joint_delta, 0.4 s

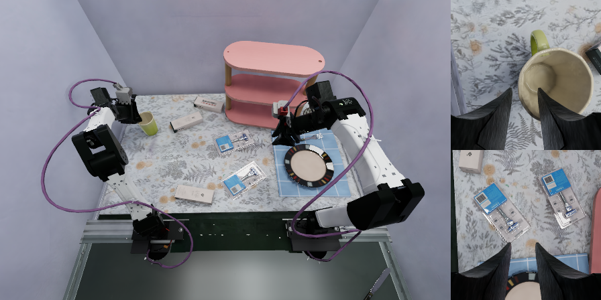R joints 11 82 84 -69 -50 -65, 264 -139 267, 11 80 -59, 99 -9 6, 29. L joints 25 120 96 -27 28 24, 498 466 108, 70 -20 -68, -19 -98 9, 29. Camera -128 24 852, 51 1 -86, 0 -100 -2

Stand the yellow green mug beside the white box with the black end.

R500500500500500500501 L536408530392530529499
